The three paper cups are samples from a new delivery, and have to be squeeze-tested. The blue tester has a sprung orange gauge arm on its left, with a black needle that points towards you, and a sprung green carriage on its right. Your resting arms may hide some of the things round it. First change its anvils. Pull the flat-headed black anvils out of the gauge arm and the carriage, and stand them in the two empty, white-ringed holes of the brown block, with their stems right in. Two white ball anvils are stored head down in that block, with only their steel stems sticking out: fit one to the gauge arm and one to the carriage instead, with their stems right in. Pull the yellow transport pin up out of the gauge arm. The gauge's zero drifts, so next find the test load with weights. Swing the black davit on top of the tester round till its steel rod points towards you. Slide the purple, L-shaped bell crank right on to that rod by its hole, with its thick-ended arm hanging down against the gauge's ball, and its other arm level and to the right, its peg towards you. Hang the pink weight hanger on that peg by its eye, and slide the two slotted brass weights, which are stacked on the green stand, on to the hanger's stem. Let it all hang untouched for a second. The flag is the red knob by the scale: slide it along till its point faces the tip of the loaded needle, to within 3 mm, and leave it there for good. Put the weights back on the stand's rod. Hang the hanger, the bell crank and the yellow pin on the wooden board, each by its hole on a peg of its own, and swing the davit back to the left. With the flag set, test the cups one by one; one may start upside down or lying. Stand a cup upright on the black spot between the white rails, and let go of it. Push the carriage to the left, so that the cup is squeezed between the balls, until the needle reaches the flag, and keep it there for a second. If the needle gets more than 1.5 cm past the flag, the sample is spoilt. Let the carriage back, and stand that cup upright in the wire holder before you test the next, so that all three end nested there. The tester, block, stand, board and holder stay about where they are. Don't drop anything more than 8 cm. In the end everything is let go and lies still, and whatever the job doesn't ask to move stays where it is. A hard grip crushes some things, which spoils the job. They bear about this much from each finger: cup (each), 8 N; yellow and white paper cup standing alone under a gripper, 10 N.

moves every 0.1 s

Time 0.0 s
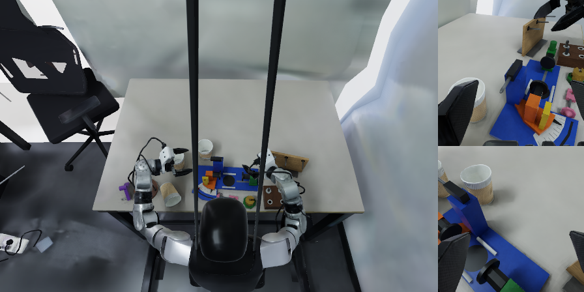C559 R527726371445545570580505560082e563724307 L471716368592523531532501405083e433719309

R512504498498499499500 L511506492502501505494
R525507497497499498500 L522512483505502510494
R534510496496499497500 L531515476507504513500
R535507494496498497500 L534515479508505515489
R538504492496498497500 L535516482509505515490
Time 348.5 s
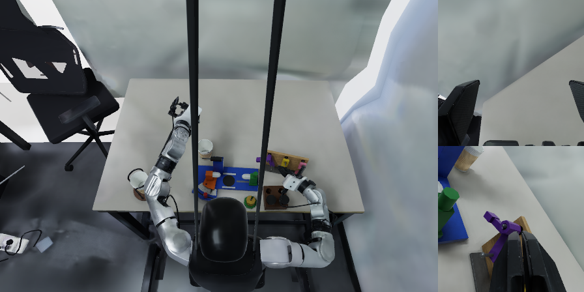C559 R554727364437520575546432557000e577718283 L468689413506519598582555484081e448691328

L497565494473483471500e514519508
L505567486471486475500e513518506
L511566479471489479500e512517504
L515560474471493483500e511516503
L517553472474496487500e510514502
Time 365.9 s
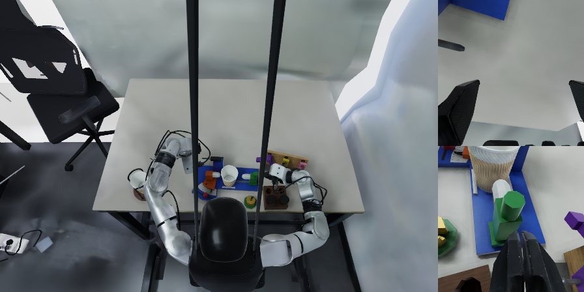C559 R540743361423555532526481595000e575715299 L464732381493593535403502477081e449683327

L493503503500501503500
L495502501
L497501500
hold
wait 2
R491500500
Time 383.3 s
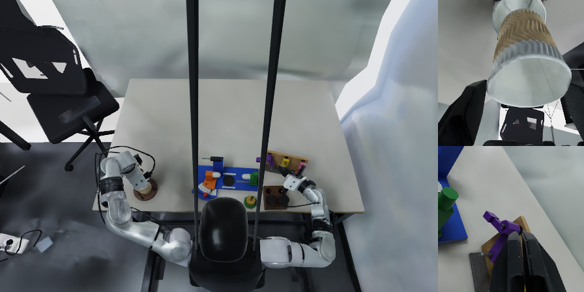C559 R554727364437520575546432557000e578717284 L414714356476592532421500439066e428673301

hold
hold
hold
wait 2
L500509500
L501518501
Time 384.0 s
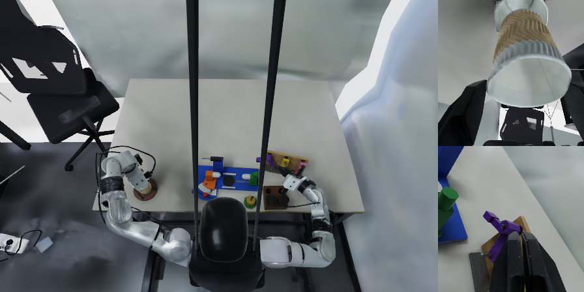C559 R554727364437520575546432557000e578717284 L415715356476592532421501439066e428673302

L501528500
L501531501
L500521500
L501518501
L500518500
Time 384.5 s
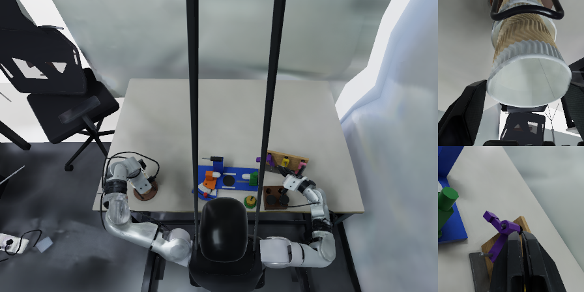C559 R554727364437519575546432557000e578717284 L415726357476592532421501439066e427676301

L500521499
L500513499
L500511500
L500511499
L500512499
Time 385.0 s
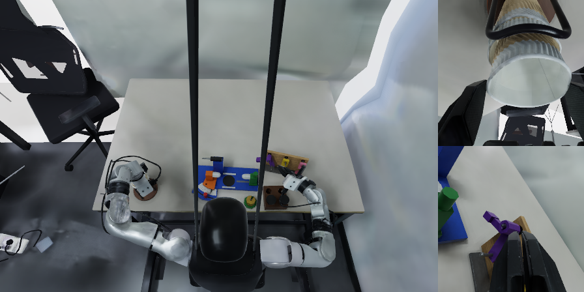C559 R554727364437519575546432557000e578717284 L415732357476592532421501439066e426677301

L500510499
L500507499
L500506499
L500508499
L500509499e497506499
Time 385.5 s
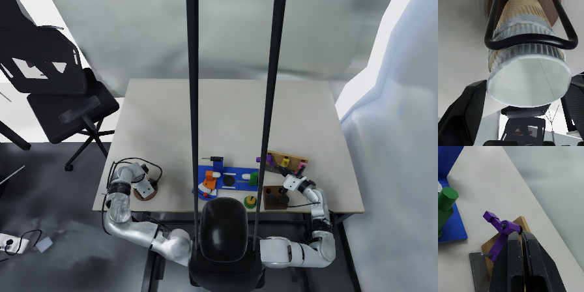C559 R554727364437519575546432557000e578717284 L415735357476592532421501439066e426678301

L500506498e498506499
hold
hold
hold
hold
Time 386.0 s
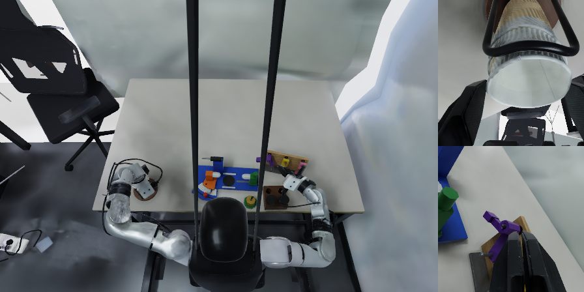C559 R554727364437519575546432557000e578717284 L415736357476592532421501439067e426679301

hold
hold
hold
L500501500500500500515
L500500500500500500515
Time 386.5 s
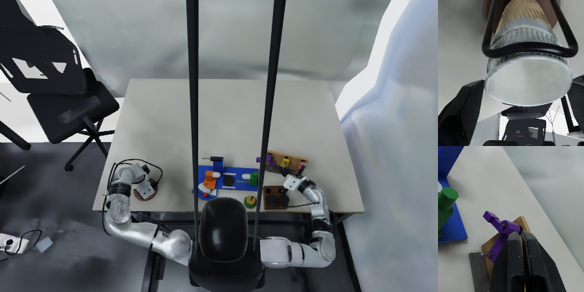C559 R554727364437519575546432557000e578717284 L415736356476592532421501439075e425679301

L500500500500500500510
hold
hold
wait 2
L503487496
L507475492
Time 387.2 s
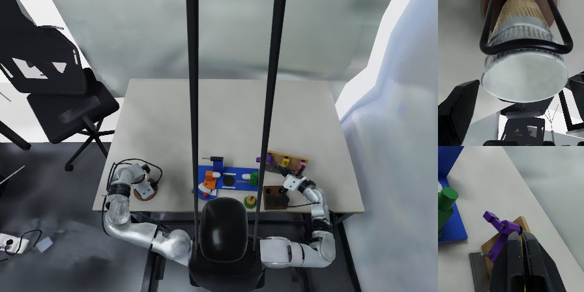C559 R554727364437519575546432557000e578717284 L415733356475591532421500439081e425679300

L511466489
L514466488
L510478491
L507491496
L504499499
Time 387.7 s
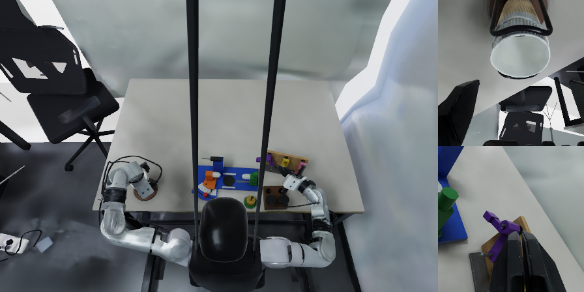C559 R554727364437519575546432557000e578717284 L417723352475591532421500439081e424679295

L503499501
L503500501
L503499501
L502500501
hold
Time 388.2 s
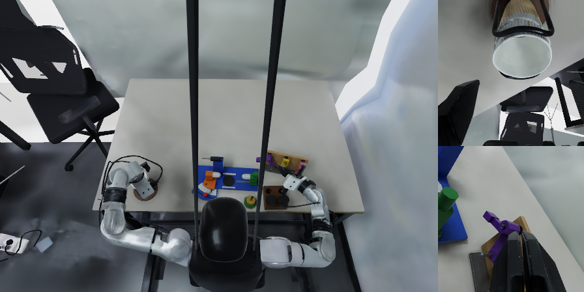C559 R554727364437519575546432557000e578717284 L418723352476592532421500439081e424679295

hold
hold
R500500500500500500540
R500500500500500500540
R500500500500500500540
R500500500500500500540
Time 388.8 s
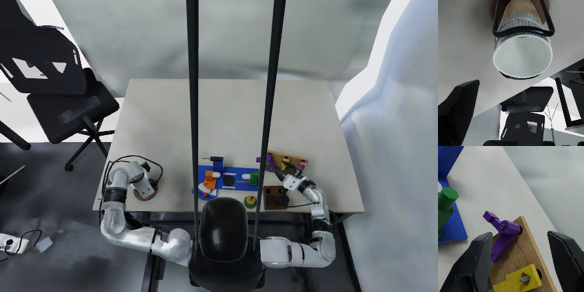C559 R554727364437519575546432557052e578717284 L418723352476592532421500439081e424679295

R500500500500500500536
R500500500500500500521
R500500500500500500507
hold
hold
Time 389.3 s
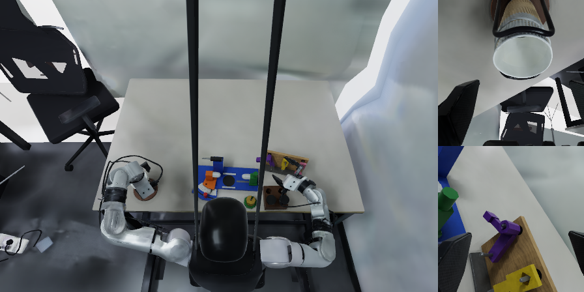C559 R554727364437519575546432557080e578717284 L418723352476592532421500439081e424679295

hold
hold
hold
hold
hold
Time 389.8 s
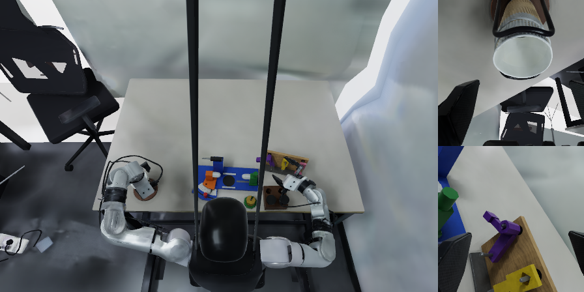C559 R554727364437519575546432557080e578717284 L418723352476592532421500439081e424679295

hold
hold
hold
hold
hold
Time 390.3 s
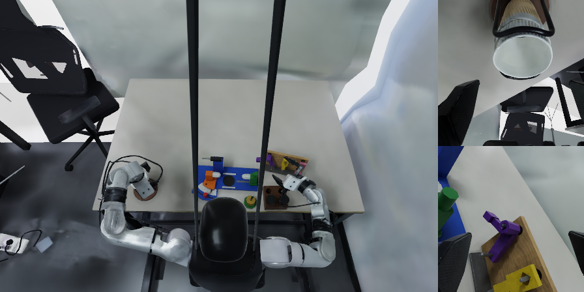C559 R554727364437519575546432557080e578717284 L418723352476592532421500439081e424679295

done
